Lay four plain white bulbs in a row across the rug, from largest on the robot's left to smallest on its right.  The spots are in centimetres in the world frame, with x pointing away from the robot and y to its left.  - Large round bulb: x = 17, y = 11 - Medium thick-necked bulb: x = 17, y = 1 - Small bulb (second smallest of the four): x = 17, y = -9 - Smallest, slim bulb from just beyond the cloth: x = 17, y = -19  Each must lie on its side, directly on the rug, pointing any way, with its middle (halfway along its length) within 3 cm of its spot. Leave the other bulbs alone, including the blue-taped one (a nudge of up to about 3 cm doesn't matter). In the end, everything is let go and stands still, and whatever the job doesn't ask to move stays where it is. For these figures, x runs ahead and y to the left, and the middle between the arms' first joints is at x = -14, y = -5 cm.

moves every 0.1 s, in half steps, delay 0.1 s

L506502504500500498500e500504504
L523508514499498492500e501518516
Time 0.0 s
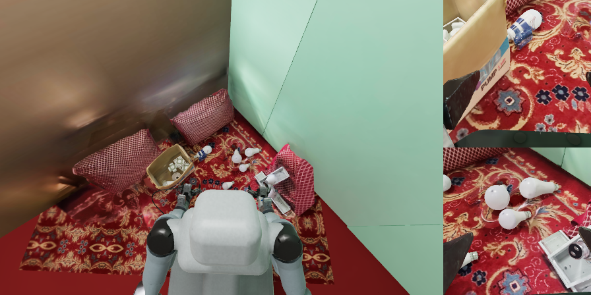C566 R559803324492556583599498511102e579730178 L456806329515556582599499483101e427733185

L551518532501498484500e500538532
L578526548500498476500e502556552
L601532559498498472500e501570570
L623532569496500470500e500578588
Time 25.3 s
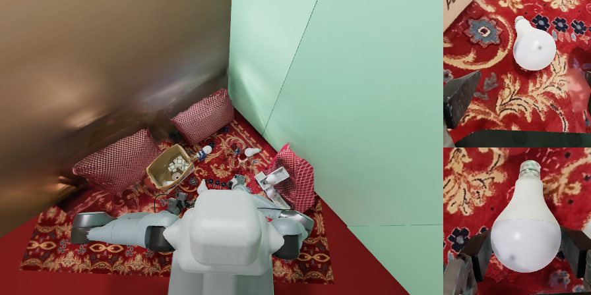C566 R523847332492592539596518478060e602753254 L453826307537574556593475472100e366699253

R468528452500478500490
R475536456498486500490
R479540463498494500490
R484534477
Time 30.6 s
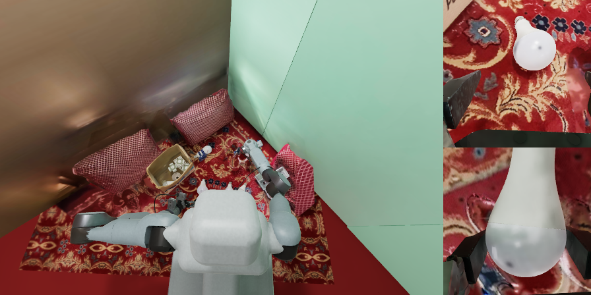C566 R559856399511597524542517411069e575743302 L453826307537574556593475472100e366699253

R500500502500500500460
R500500500500500500460
R491488491
R483476481
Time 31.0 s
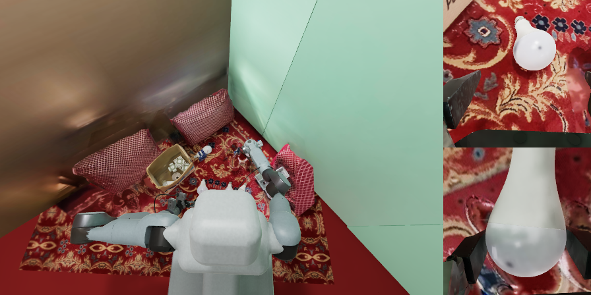C566 R559855398511597523541517411069e576743301 L453826307537574556593475472100e366699253

R472474478
R470478480e527500488
R475484484e523498492
R491490491
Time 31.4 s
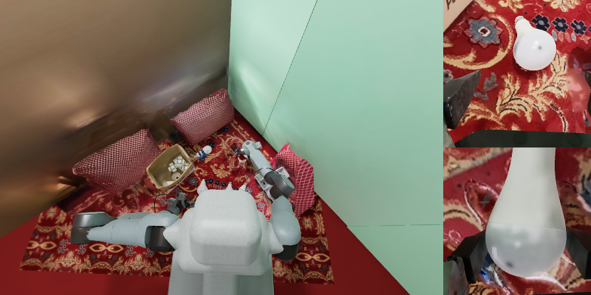C566 R555852394510597523541517410069e580744299 L453826307537574556593475472100e366699253

R489494493
R491496489500498500490
R489496487
R489494489500496500490
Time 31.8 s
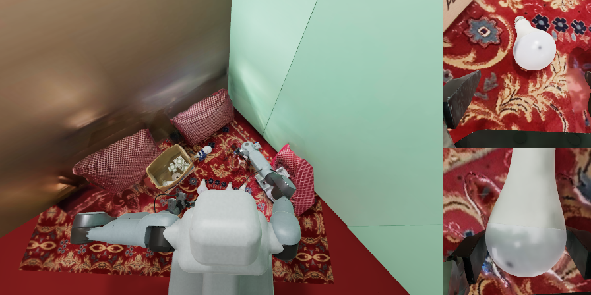C566 R553850392510597524542517411069e582744297 L453826307537574556593475472100e366699253

R489494489
R491494491
R496498494
Re506494504
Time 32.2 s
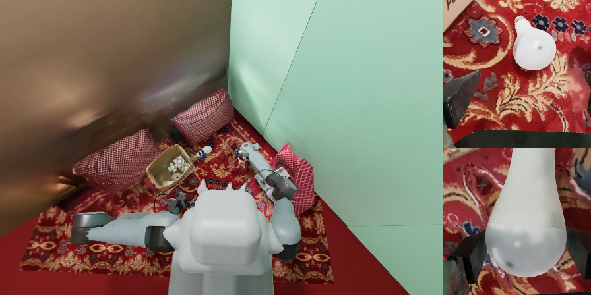C566 R551849391510597524543517411069e583745296 L453826307537574556593475472100e366699253

Re506494506
R502498502
hold
hold
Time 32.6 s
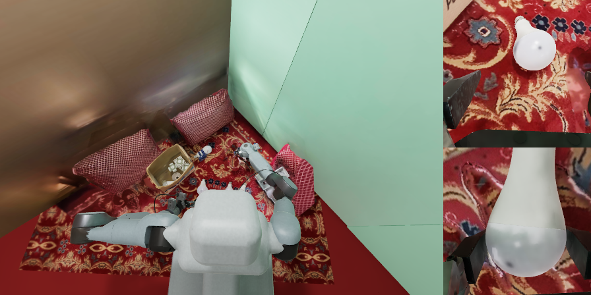C566 R551850390510597523543517411069e584744296 L453826307537574556593475472100e366699253

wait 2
R485492485500492498490
R468486468500484498490
R455488455500480500490
R452490453500478502490
R454490453500476500490
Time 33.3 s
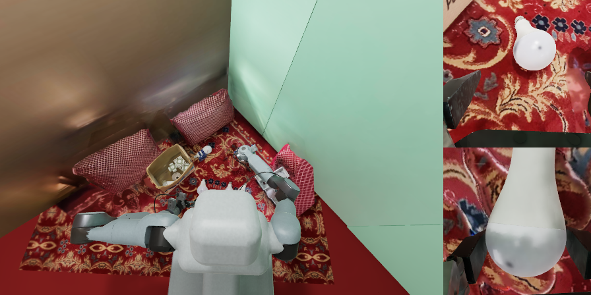C566 R544847383507597525554517417069e588745293 L453826307537574556593475472100e366699253

R455490455500476500490
R452492453500474500490
R454494453498474500490
R454496453498472500490
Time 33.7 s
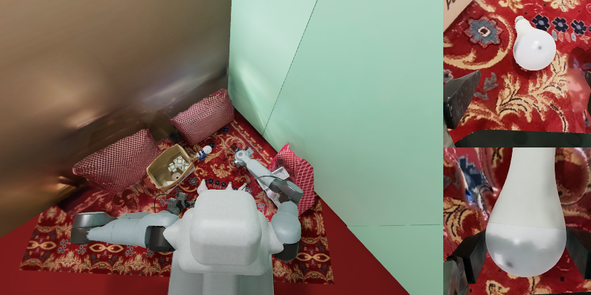C566 R537845376504596526565517426069e591745290 L453826307537574556593475472100e366699253

R457494455500472500490
R456496453500472500490
R454498453500472500490
R454498453500472500490
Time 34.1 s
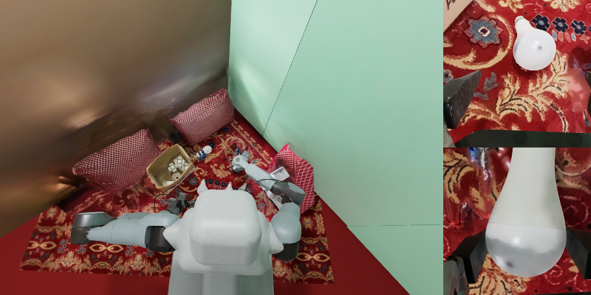C566 R527844366498597526580517442069e594745288 L453826307537574556593475472100e366699253

R456498451500472500490
R456500451500470502490
R456500451498470502490
R460502453498472500490
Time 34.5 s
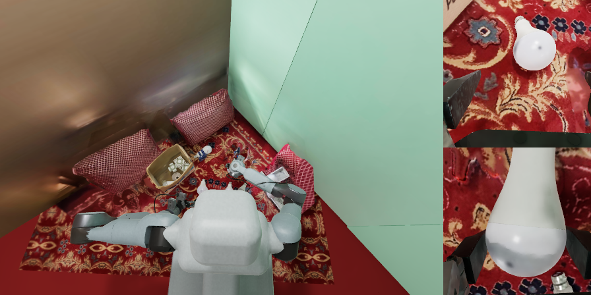C566 R520844358493596525589517457069e596745287 L453826307537574556593475472100e366699253

R458502453500472500490
R458502453500472500490
R458502453500472500490
R458504453500474500490
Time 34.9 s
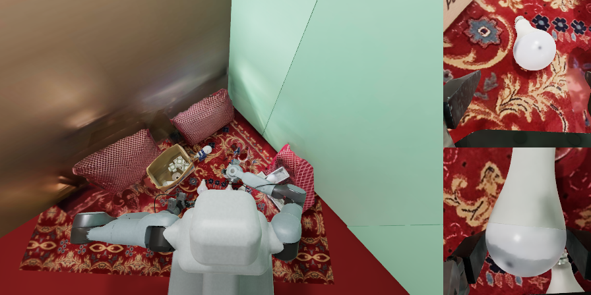C566 R512844349489597523595517475069e596745287 L453826307537574556593475472100e366699253

R458504451500474500490
R458504451500476500490
R458506449500476500490
R458508449498478500490
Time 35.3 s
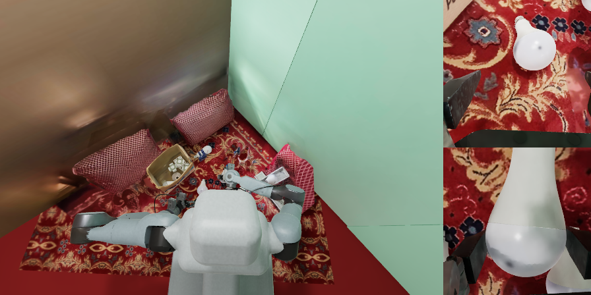C566 R505845340485597522598517492069e595745287 L453826307537574556593475472100e366699253

R460512447498478500490
R462512449500480502490
R464514447500482500490
R466518444498490500490
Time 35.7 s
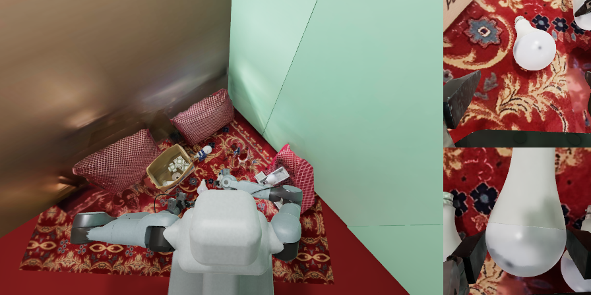C566 R498847331482596519598517506069e593746287 L453826307537574556593475472100e366699253

R466520446
R476526452
R481530455
R490532469
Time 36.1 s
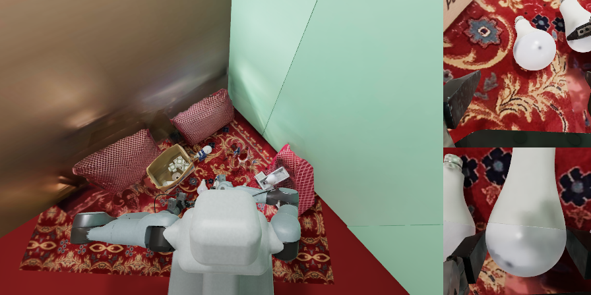C566 R492851321481596518598518509069e590749285 L453826307537574556593475472100e366699253

R494530478
R499520492500498500519
R502510496500498500519
R502502498500500498517
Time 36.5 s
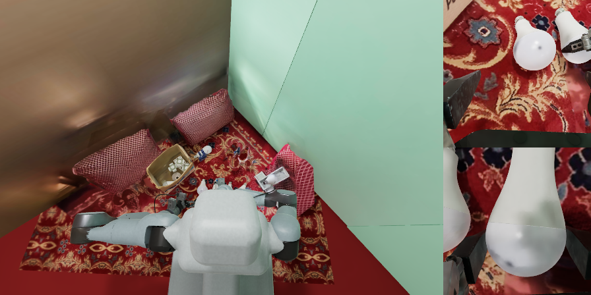C566 R490855318481596518598518509075e588751283 L453826307537574556593475472100e366699253

R502502498500500498506
hold
hold
hold
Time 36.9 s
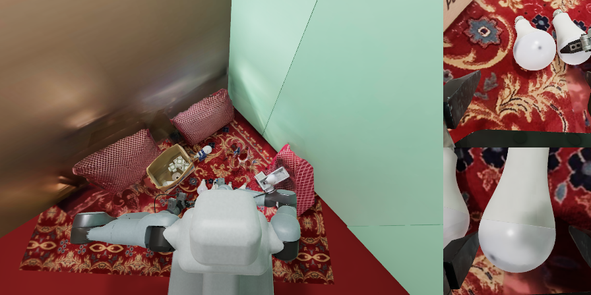C566 R491855318481597518598517510086e589751283 L453826307537574556593475472100e366699253

R504476498
R510450495
R504414500500500502506
R496394502500500502506
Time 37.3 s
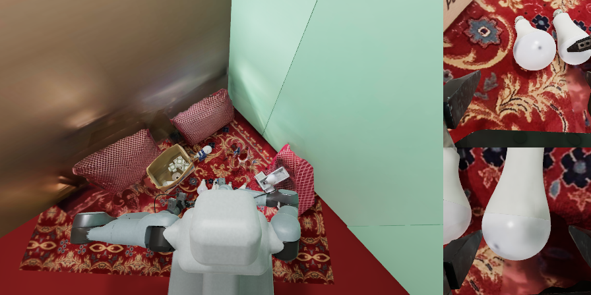C566 R492850316482597517598516509087e591750284 L453826307537574556593475472100e366699253

R486390507502500502514
R482398507502498502511
R488438505502500502508
R494476504
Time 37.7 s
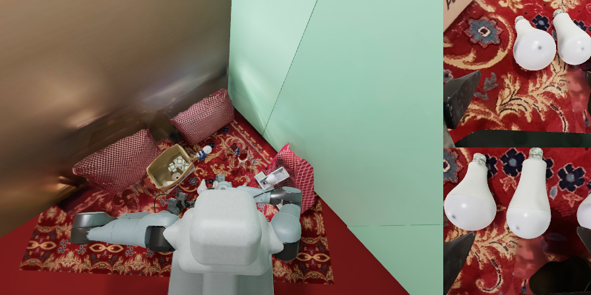C566 R490830317481597518598517510101e594747286 L453826307537574556593475472100e366699253

hold
hold
hold
hold
hold
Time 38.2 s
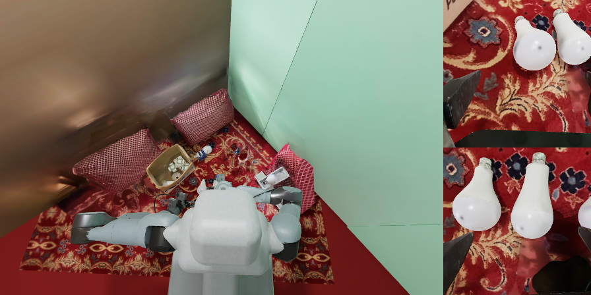C566 R490830317482597518598517509101e594746287 L453826307537574556593475472100e366699253

hold
hold
hold
hold
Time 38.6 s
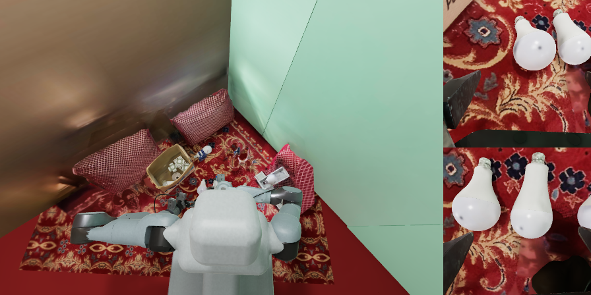C566 R490830317482597518598517509101e594746287 L453826307537574556593475472100e366699253

hold
hold
hold
hold
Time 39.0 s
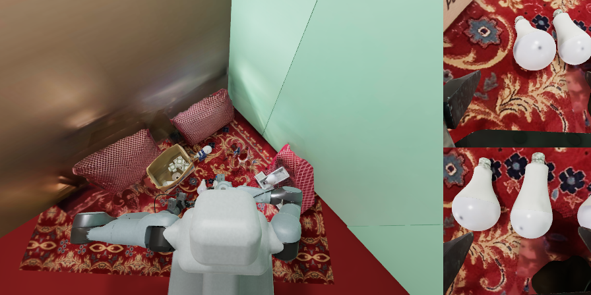C566 R490830317482597518598517509101e594746287 L453826307537574556593475472100e366699253

hold
hold
hold
hold
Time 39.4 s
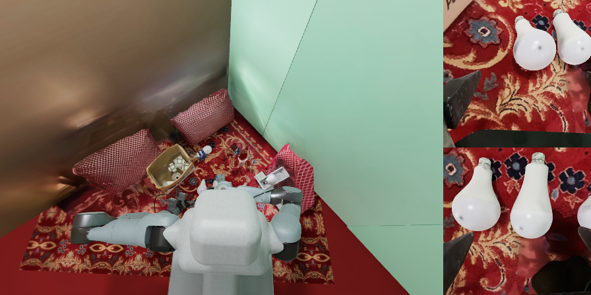C566 R491830317482597518598517509101e594746287 L453826307537574556593475472100e366699253

done
